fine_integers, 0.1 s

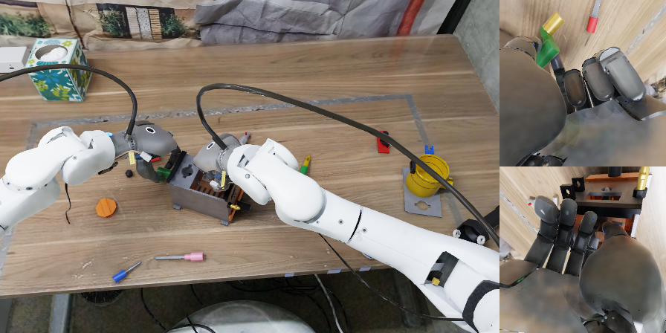R 495 37 94, -10 33 -94, 93 36 2, 11, tips -75 153 230, -75 174 228, -92 134 186, -105 129 162, -107 127 139. L 545 153 64, 5 18 -98, 91 -41 -3, 15, tips -68 148 217, -68 176 218, -36 153 135, -15 153 131, 1 157 123. Camera 23 -17 876, 55 -3 -84, -5 -100 0
49451,3681,9445,-16073,-23458,-3178,1095,-7537,15266,23036,-7510,17429,22812,-9181,13395,18581,-10507,12930,16248,-10730,12734,13895,54463,15316,6448,-25305,-16351,-2073,1549,-6844,14793,21717,-6767,17558,21781,-3559,15305,13501,-1510,15350,13066,121,15729,12311

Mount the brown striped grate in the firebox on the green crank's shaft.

49451,3681,9446,-16067,-23458,-3184,0,-7539,15263,23036,-7517,17378,22785,-9181,13395,18582,-10504,12928,16242,-10731,12734,13895,54322,15023,6426,-25289,-16345,-2077,0,-6832,14773,21730,-6754,17527,21771,-3560,15307,13494,-1510,15350,13066,121,15723,12316
